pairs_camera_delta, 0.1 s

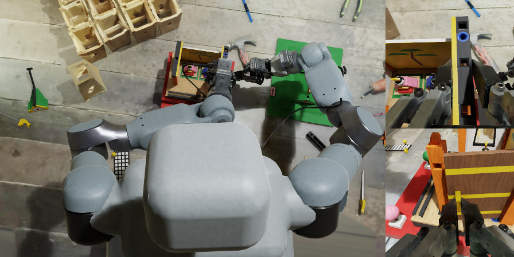R 130 -177 1447, -87 16 46, -10 -98 17, 6. L 100 -212 1366, 11 -58 81, 99 16 -2, 21. Camera 1544, 0 -17 -99

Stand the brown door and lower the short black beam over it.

R: position x=+0 y=+0 z=+0 rotation rx=+0.1 ry=+0.0 rz=+0.0 grip=-6 | L: position x=-2 y=-1 z=+0 rotation rx=-0.5 ry=+0.4 rz=+0.0 grip=-21
